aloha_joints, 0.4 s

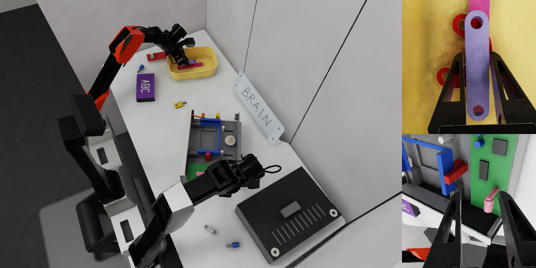R joints 1 114 -117 74 26 39, 356 -250 205, 29 48 -83, -42 -71 -56, 30. L joints 15 136 -108 31 -12 20, 522 426 39, 55 -11 -83, -20 -98 0, 21. Camera 107 -571 1157, 23 45 -86, 90 -45 0
[0.255, 2.373, -1.879, 0.537, -0.205, 0.357, 0.21, 0.018, 1.987, -2.041, 1.299, 0.462, 0.682, 0.29]

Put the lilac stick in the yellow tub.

[0.255, 2.374, -1.872, 0.530, -0.204, 0.354, 0.33, 0.018, 1.987, -2.041, 1.299, 0.462, 0.682, 0.29]
